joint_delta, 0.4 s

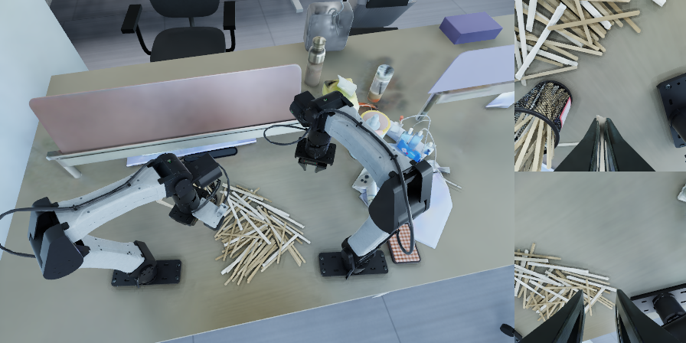R joints 27 90 87 -87 0 45, 238 -190 192, 0 0 -100, -31 -95 0, 30. L joints -53 74 61 -77 -1 63, 124 149 138, 1 0 -100, -90 44 -1, 7. Camera -200 -24 896, 52 -1 -85, -4 -100 -1

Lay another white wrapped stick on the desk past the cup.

R500500500500500500499 L717447471477501673497
